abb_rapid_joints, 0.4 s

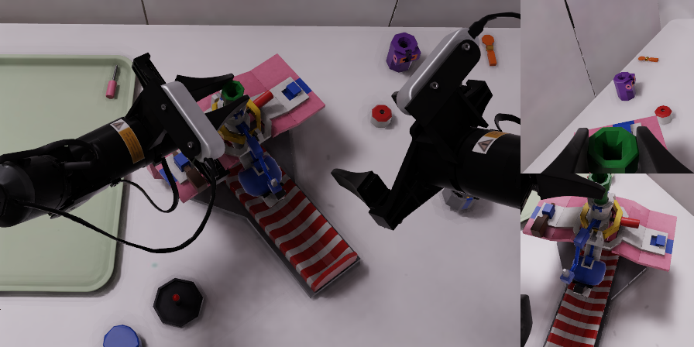R joints 23 72 -53 31 34 -52, 294 -109 269, 51 57 -64, 79 -60 9, 98. L joints -20 104 -45 41 -48 -9, 387 43 205, 62 -76 -22, -78 -57 -23, 25. Camera -28 -8 864, 43 2 -90, 2 -100 -1
T_ROB_R: MoveAbsJ [23.3,71.7,-52.8,30.8,33.5,-51.5], vmax, fine, tool0;
T_ROB_R: g_MoveTo 97.7;
T_ROB_L: MoveAbsJ [-20.4,103.6,-44.7,41.4,-48.4,-8.9], vmax, fine, tool0;
T_ROB_L: g_MoveTo 24.8;

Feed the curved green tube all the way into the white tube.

T_ROB_R: g_MoveTo 98.8;
T_ROB_L: MoveAbsJ [-19.0,106.4,-45.1,43.2,-51.5,-14.1], vmax, fine, tool0;
T_ROB_L: g_MoveTo 14.4;
